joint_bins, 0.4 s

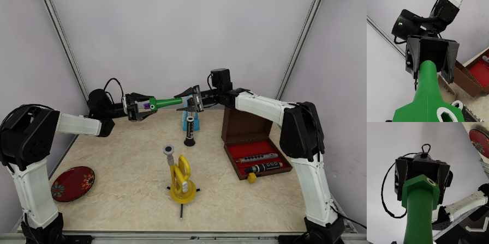R joints 31 128 114 -6 -65 111, 411 25 273, -13 98 -14, -61 -19 -77, 48. L joints -16 110 64 62 67 27, 400 128 271, 12 -99 12, -73 -17 -67, 50. Camera -170 7 659, 77 0 -64, 0 -100 0

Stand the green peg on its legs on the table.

132 133 134 127 132 129 129 128 128 128 128 128 128 120
